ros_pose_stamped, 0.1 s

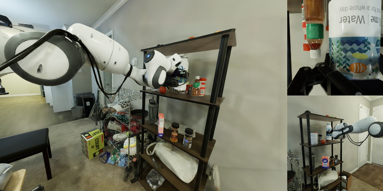R 956 -53 129, 96 -3 -26, 3 100 -1, 76. Camera 289 -379 124, 67 71 -20, 73 -68 5
pose: {position: {x: 0.9563, y: -0.0533, z: 0.1293}, orientation: {x: 0.007, y: 0.794, z: -0.013, w: 0.607}}
gripper: {position: 0.0758}

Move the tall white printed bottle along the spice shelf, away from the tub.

pose: {position: {x: 0.9304, y: -0.0888, z: 0.1315}, orientation: {x: 0.027, y: 0.798, z: -0.027, w: 0.602}}
gripper: {position: 0.0362}
